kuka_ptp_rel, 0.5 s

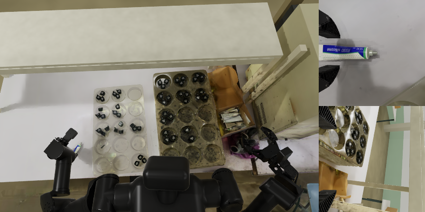R joints 31 -8 -76 -143 -31 43 72, 268 -436 389, 89 38 -26, 39 -92 3, 105. L joints 18 49 13 -96 -28 49 -75, 257 580 36, 0 1 -100, -58 -81 -1, 52. Camera 35 26 1406, 35 -2 -94, -5 -100 0

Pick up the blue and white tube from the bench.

L: PTP_REL {A1 -0.50, A2 -0.46, A3 -0.57, A4 0.99, A5 0.01, A6 -0.60, A7 0.74}
L: GRIP(49.7)
